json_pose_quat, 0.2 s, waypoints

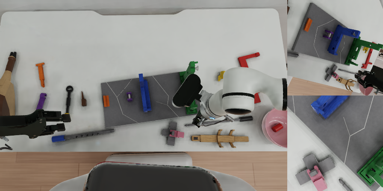R 236 -172 110, 0 1 -100, 82 -58 -1, 27. L 199 212 328, 10 -76 -64, 44 -55 72, 37. Camera 145 3 861, 22 1 -98, -2 -100 -2
{"right": {"position": [0.236, -0.172, 0.110], "rotation": [0.004, -0.888, -0.460, 0.001], "gripper": 0.027}, "left": {"position": [0.199, 0.212, 0.328], "rotation": [0.420, 0.878, 0.225, -0.048], "gripper": 0.037}}

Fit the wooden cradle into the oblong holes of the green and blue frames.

{"right": {"position": [0.226, -0.197, 0.108], "rotation": [0.002, -0.865, -0.502, -0.004], "gripper": 0.028}, "left": {"gripper": 0.036}}
